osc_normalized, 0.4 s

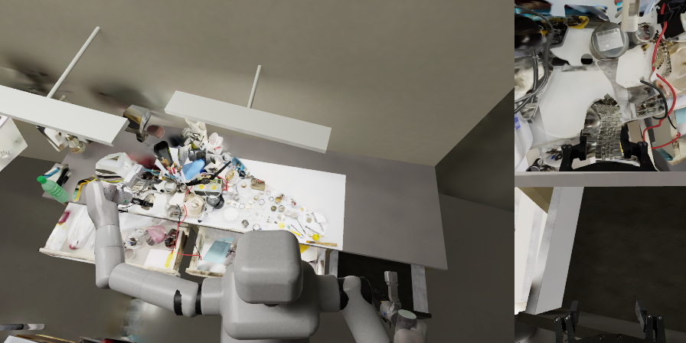R 68 -456 -50, 56 14 -81, -5 -98 -20, 70. L 452 531 101, 25 -26 -93, -38 -91 16, 41. Camera -112 37 1357, 50 -1 -87, -3 -100 0

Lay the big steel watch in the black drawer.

[0.377, 0.494, 0.294, 0.377, -0.207, 0.361, -1.00, -0.106, -0.631, 0.265, -0.470, -0.102, -0.192, 1.00]
